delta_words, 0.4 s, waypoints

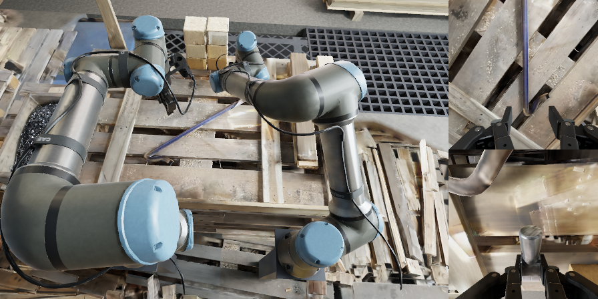R 110 948 938, 3 93 37, -100 2 5, 27. L -184 743 575, 0 100 0, 58 0 -81, 55. Camera 988, 2 88 48, 100 -2 0

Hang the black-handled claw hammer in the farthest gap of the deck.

R right 0 open 31 L right 0 close 1
